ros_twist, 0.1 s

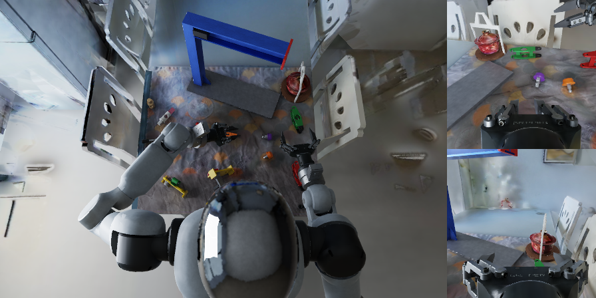R 423 -230 161, 95 13 -27, 14 -99 1, 102. L 434 -13 89, 32 -75 -58, -94 -33 -10, 28. Camera -8 28 1217, 31 1 -95, 2 -100 -1

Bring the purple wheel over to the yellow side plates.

right_twist: {linear: {x: 0.000, y: 0.000, z: 0.000}, angular: {x: 0.00, y: 0.00, z: 0.00}}
right_gripper: {position: 0.102}
left_twist: {linear: {x: 0.015, y: -0.130, z: -0.060}, angular: {x: 0.18, y: 0.06, z: -0.56}}
left_gripper: {position: 0.027}
